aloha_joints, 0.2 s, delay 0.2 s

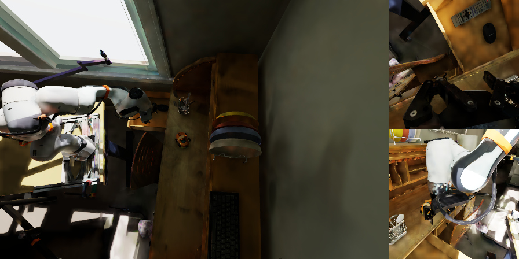R joints -6 12 21 -134 -8 146 61, 502 133 128, 0 -2 -100, 65 76 -1, 76. Camera 739 -320 1270, 3 28 -96, 99 -13 0
[-0.103, 0.204, 0.361, -2.342, -0.143, 2.550, 1.057, 0.90]

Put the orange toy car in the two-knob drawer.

[-0.147, 0.267, 0.314, -2.225, -0.118, 2.500, 1.054, 0.89]
